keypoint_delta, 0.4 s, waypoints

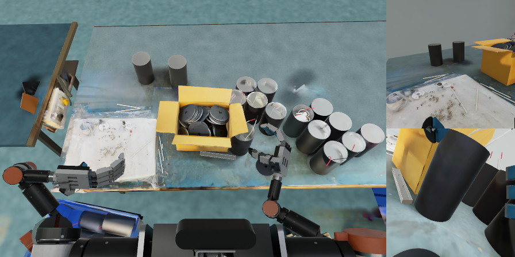R 275 1093 510, -78 42 46, -59 -25 -77, 110, tips -101 -43 147, -143 -173 142, -116 -192 138, -86 -208 137. L -448 1040 407, 0 34 94, 95 -30 11, 144, tips -104 35 147, -157 205 127, -127 221 126, -95 235 127. Camera 1232, -2 88 48, 100 2 0

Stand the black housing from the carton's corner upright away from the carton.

R436539527503501503498499496t500500500i500500500m500500500r500501500
